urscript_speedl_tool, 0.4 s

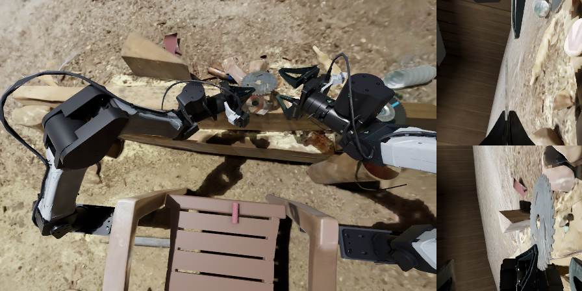R 162 394 318, -60 24 77, 15 97 -18, 86. L 83 446 341, 93 -4 38, 12 97 -19, 2. Camera 564, -3 94 35, 100 4 0

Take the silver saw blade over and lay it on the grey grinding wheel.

speedl(in_tool([-0.001, 0.000, 0.000, 0.00, 0.00, 0.00]), a=5) # right
rq_move(33) # right
speedl(in_tool([0.000, 0.000, 0.000, 0.00, 0.00, 0.00]), a=5) # left
rq_move(255) # left
